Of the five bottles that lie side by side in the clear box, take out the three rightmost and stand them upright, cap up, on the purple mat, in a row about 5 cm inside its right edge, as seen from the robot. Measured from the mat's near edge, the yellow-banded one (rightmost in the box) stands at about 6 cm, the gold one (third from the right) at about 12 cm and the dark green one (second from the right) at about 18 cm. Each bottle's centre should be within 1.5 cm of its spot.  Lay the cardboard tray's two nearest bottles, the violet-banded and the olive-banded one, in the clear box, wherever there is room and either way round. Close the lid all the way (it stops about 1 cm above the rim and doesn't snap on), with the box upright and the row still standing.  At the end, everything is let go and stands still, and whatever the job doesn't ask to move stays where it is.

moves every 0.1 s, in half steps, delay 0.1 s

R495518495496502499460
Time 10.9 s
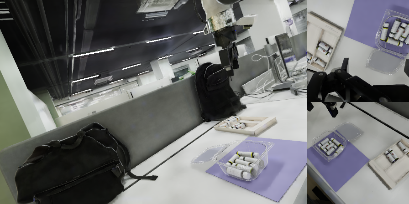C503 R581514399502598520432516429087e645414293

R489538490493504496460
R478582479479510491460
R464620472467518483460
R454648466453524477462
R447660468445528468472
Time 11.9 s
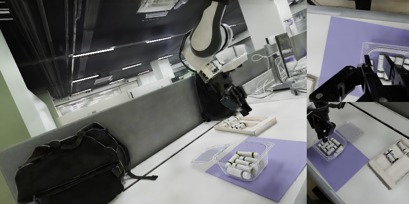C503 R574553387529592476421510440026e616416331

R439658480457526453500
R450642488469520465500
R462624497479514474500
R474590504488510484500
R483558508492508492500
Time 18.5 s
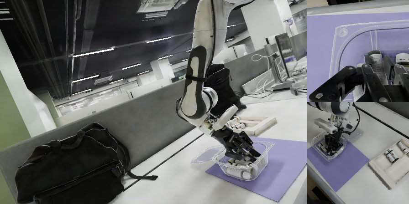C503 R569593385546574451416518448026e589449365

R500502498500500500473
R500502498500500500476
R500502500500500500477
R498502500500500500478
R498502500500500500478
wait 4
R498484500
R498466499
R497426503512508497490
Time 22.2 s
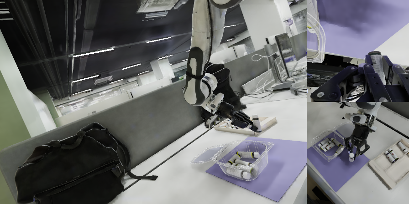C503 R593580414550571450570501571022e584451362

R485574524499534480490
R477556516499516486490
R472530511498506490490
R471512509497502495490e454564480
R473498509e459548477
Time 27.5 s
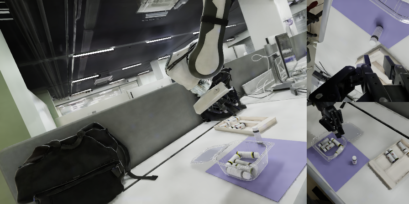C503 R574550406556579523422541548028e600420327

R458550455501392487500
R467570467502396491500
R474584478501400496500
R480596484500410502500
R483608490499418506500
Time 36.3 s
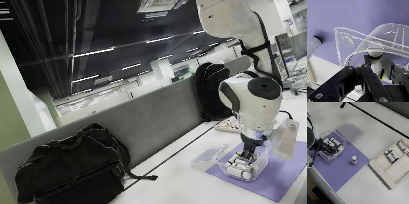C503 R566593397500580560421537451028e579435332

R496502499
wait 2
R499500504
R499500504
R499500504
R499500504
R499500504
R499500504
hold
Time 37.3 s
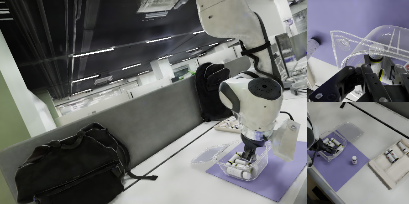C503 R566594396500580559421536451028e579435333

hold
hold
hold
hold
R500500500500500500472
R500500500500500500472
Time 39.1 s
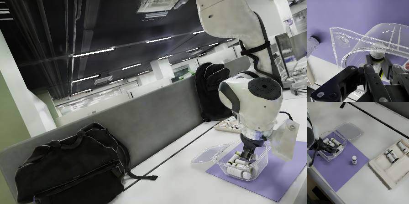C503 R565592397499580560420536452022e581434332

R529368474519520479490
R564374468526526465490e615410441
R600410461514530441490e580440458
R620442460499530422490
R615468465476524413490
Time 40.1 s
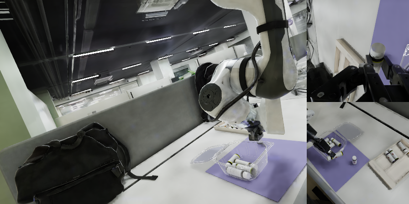C503 R588570393562560550454580460022e590425324

R554512493408502446490
R550512494402500452490
R548516492398496461490
R545520491394496471490
R538530488396496480490
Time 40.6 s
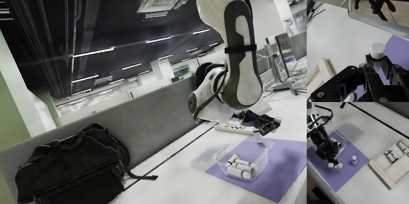C503 R599570392581556517478556420022e585430333

R530540488400496486490
R516560490422496493490
R506578490441498496490
R496570491464500497490
R489556490479502497490
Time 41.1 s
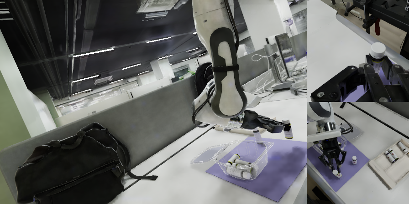C503 R607578391585552493485513402022e582438344

R486540493487502499490
R484528496492502502490
R485518498493504504490
R487512497495504503490
R489510497495506503490
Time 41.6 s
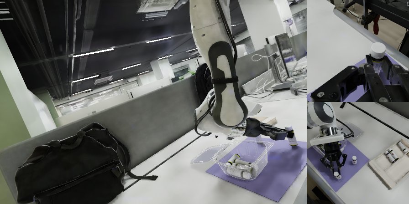C503 R607583391586550492486508401022e578444347

R488510495495506503490
R490510494495506503490
R490508494495504503490
R493506498495504503490
R496504501
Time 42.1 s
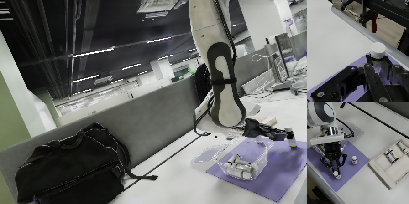C503 R605584390585551490485507401022e578444348

hold
hold
hold
hold
hold
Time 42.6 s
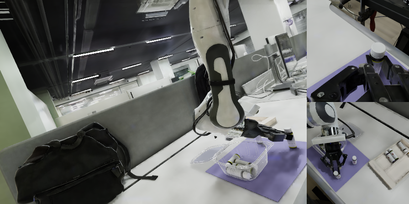C503 R605585390585552488484505401022e578445348

hold
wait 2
R500498498502498500522
R500498498502498500522
R500498498502498500522
R500498498502500500514
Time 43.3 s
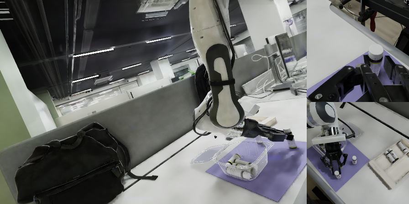C503 R605585390585552489484505401034e578445348

R501498498502500500505
R502500500
hold
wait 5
R488486501
R476470502
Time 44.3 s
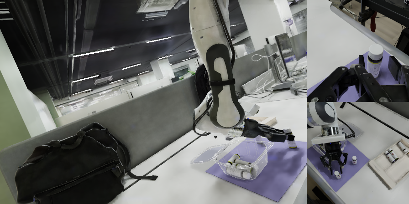C503 R605585390585551489484506401043e578444347

R450446504505484513500
R429424505513470528500
R422422503519454545485
R430428493525444560485
R437444480529444575489
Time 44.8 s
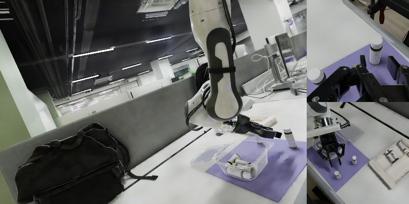C503 R594578393579561505497512401035e583436341

R441456469529446585500
R437466460526464597500
R429472454520478604500
R427478454512506598500
R430480458504526592500
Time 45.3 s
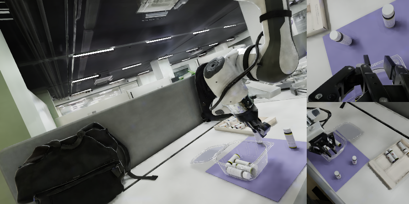C503 R580574392532587537510536407029e605419331

R430486466501550580500
R428492475499566572500
R431500480499578562500
R431504486499582556500
R439512495501576545500
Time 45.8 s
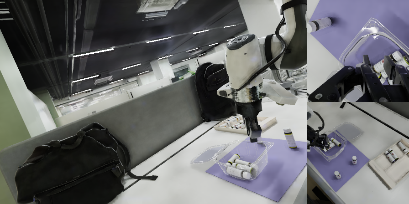C503 R569572385500594535458532415029e612416331

R442520498501568539500
R448534498502564534500
R452546499504562534500
R461562501503548528500
R468576504503536520500
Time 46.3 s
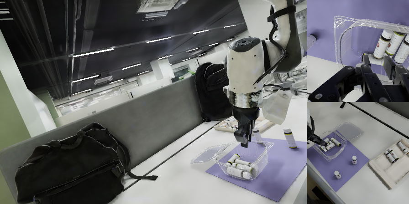C503 R562574383494592539418518445029e606419332

R477578508501520512500
R484572512501510504500e436550549
R487552515
R489532515
R491516513
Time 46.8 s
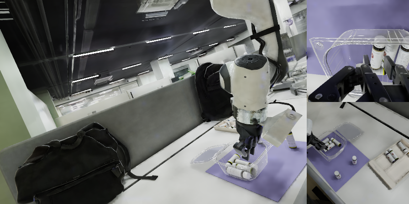C503 R559585383493591541411513457029e595425337

R490508511
R490506509
R494506508
R497506505
R499504502
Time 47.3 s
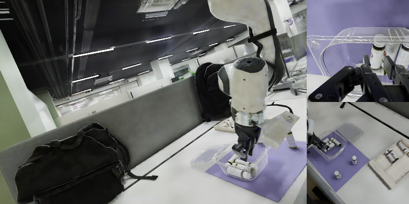C503 R558586384493591541411512456029e594426338

hold
hold
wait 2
R502504500
R502510500
R502514500
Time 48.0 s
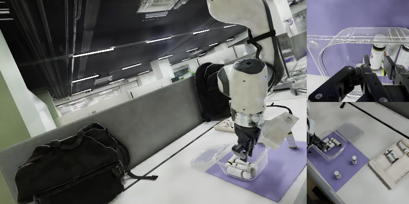C503 R558587384493591541411513456029e594427339

R500518502
R500520502
R500522502
R500516502
R500510502
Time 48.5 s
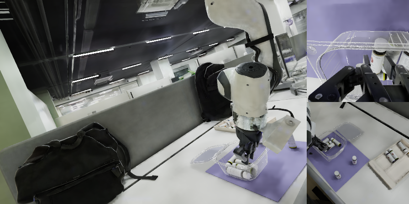C503 R558590384493591541411513456029e592428340

R500506502
hold
hold
R505500503
R512498505
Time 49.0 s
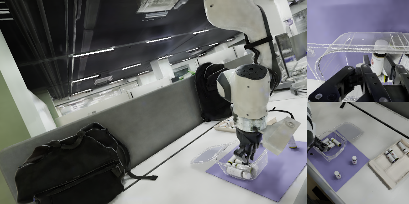C503 R558591384493591541411513456029e591429341

R516498508
R521498509
R518500506
R517500502
R512502499498502499507
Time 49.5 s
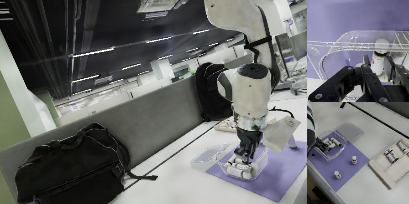C503 R560590386492591541411512455029e592429342

R509504496498502499507
R507510496498502499505
R503516495
R501520496e499510521
R501524498e498514525
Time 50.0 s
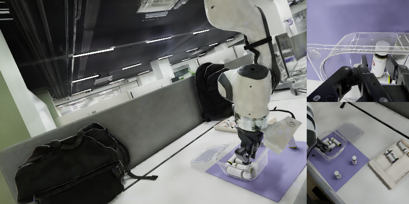C503 R560591386492591541411512456036e592430343

R504520499
R504512501
R502506500
hold
hold
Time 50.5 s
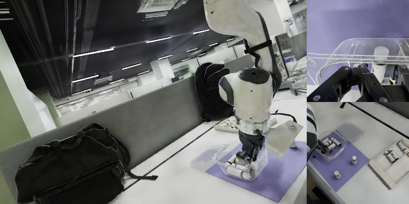C503 R560594385493591540411512457036e591431346

hold
hold
hold
R502500500502498500464
R502500500502498500464
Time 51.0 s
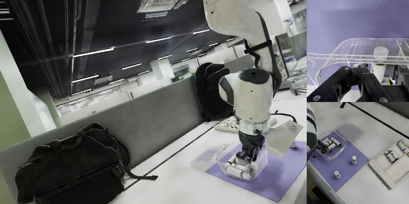C503 R560594385493591540411512456034e591431346

R502500500500500500468
R504500499500502500476
R504500499500502500477
R504500499500502500477
hold
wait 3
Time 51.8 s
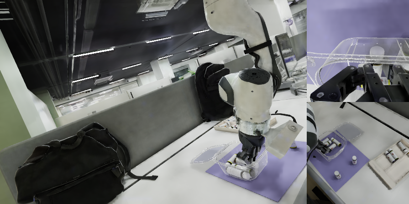C503 R560594385492591541411512456023e592431345

R501482498
R501464498
R502420500505494495490
R502378501510488489490
R511356503521474476490
R519352502527462467490
R540370504531454449490
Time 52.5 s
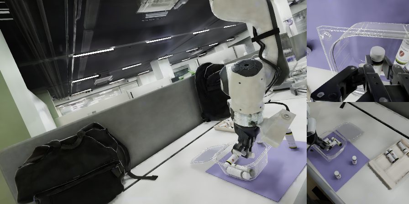C503 R561583388498589546415523452022e597425339

R558390508531452435490
R571416513521454419490
R577436518513458410490
R575454521499464403490
R570468524488468400490
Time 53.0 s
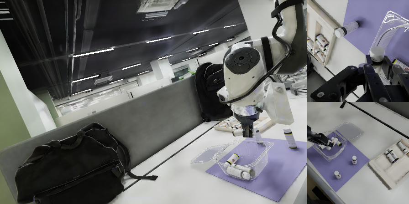C503 R573568393522575563451564441022e608417328

R560480524476474405490
R548490527470478411490
R543502531458482412490
R543510533449486412490
R544520535438492414490
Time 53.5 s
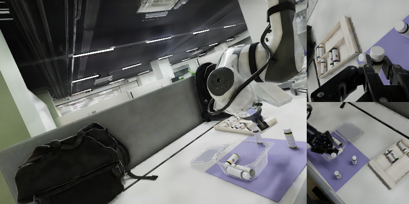C503 R589564397554561558502568427022e602420329

R545530538430496418490
R536552536425500428490
R527568533423502437490
R511588526437502454490
R497600519453502466490
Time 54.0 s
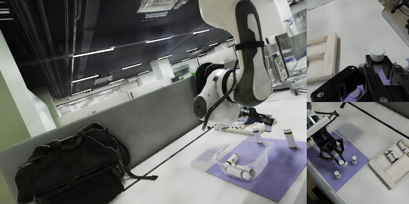C503 R600569402580549536527524407022e588431339

R487584514470502481490
R480562509483502488490e458566539
R475536508490502494490
R475518508494502499490
R478506510
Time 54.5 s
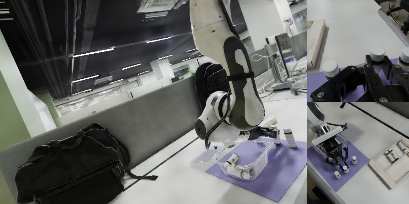C503 R602583403585544529529506405022e578444347

R480498509
R479498507
R479498507
R479498507
R479498507
R483498504
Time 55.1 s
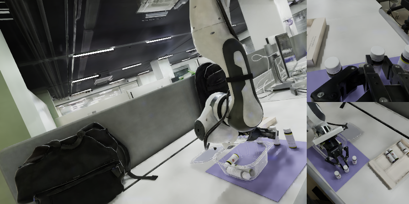C503 R601583403585544529529506405022e578445348

R490498502
hold
hold
hold
hold
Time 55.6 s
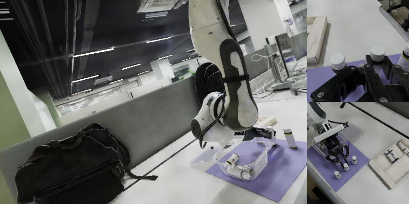C503 R599583404585545527528505404022e578445348

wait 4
R500500500502500500516
R500500500502500500516
R500500500500500500516
R498500500500500500508
hold
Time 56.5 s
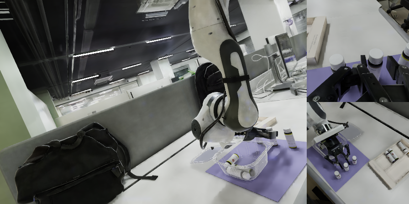C503 R599583404585545527528505404038e578445348

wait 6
R489488497
R478476493
R464442511495504505493
R454412532488506509493
R470404579477512524495
R490410620470516536500
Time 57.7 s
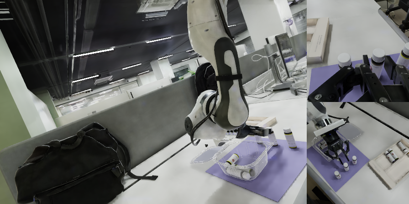C503 R594578406585546524526502403031e580443349

R516434655465518550500
R531460674463516561500
R528486681470510569500
R522498680478504571500
R511510677493496570500
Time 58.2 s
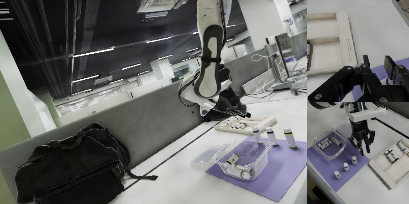C503 R597568434567574501516487402030e596437358

R504518676502492565500
R496550660509490553500
R495580647515488544500
R490604608514490530500
R486614576511492520500
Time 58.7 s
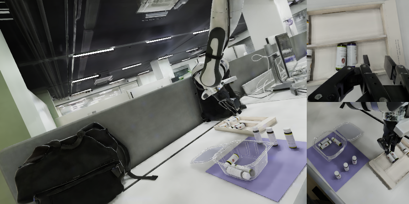C503 R601573462537593503521494402030e608441369

R482596546507492513500
R479572532506494507500
R481538525505494505500
R485512524505496505500
R489500523507496504500
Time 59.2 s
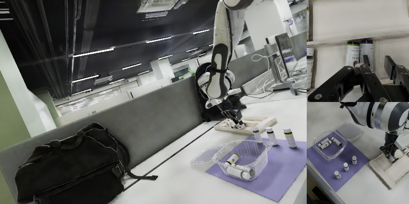C503 R600589467532595504523496403030e608451377

R491494521507496504500
R492496516505496505500
R494498516505496505500
R497498511505496503500
R498498509
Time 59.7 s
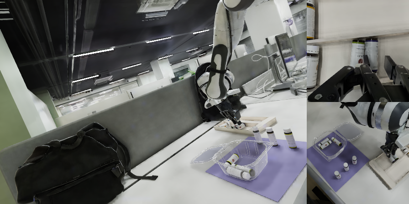C503 R599588469531595506523499403030e608451378

R501500504
hold
R504500499
R503500497
R503502497
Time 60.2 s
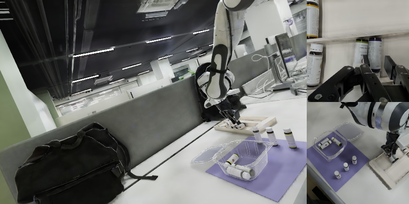C503 R598588470530595507525500403030e608451378

R503502497
R503500497
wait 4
R505504497500502500500
R509508496
R507514496
R505518497
R502520500
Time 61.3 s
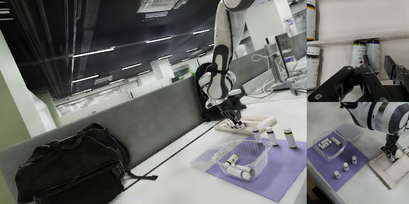C503 R600589469530595507524500403030e608452378

R500522500
R499522502
R499522502
R499522502
R500522500
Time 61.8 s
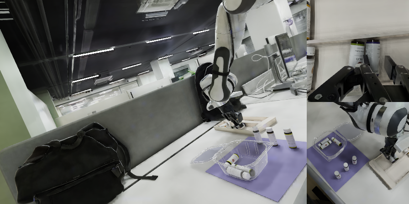C503 R600593468530595507525499403030e608453379

R500516502
R499510502
R499506504
R499504504
R499502504
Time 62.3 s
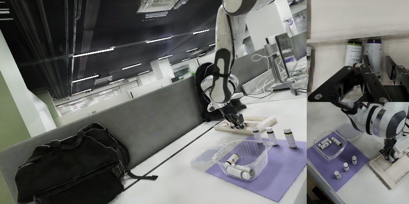C503 R600595468530595507525499403030e607454379

R499502504
R499502504
R499502504
R499502504
R499502504
R499502504
R499500504
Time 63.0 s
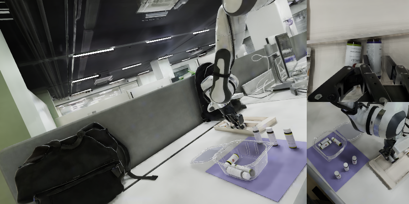C503 R600595468530595507523500403030e607454379

R499500504
R499500504
hold
hold
hold
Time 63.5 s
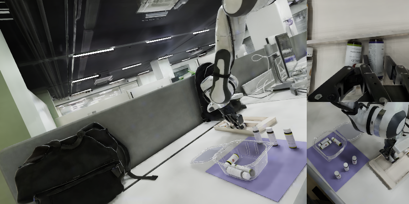C503 R600595469530595507524500403030e607455380

hold
hold
R500498498500502500469
R500498498500502500469
R500498498500502500473
R501498498500502500477
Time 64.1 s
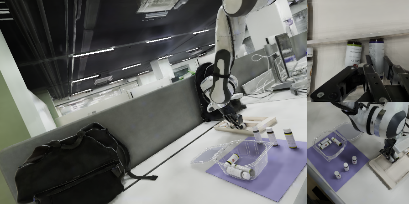C503 R600595469530595507523500403022e607455380

R501498498500500500478
R501498498500500500478
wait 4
R501484498
R501468498
R490424478500508500490
R483380457500518500490
R468358413502532500490
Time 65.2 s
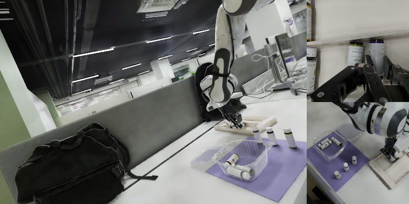C503 R599592470530595508521501402022e607453378

R455354377502542500490
R443382337504554499490
R437412314504562499490
R438446299506568499490
R439470297510574498490
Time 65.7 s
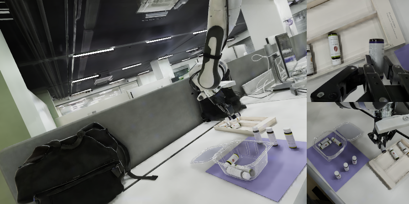C503 R589572451534594504493507401022e605436364

R442482298512576497490
R443486302513578495490
R444488306515576494490
R443490310515574492490
R448508323515566492490
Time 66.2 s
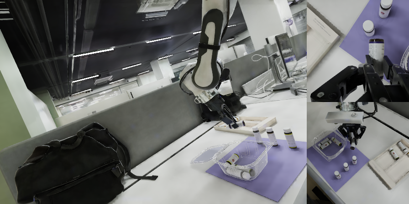C503 R574571418538593498449518416022e600428350

R450528333513560493490
R471558373509546496490
R486580409505536497490
R499594453502524500490
R505602480499516502490
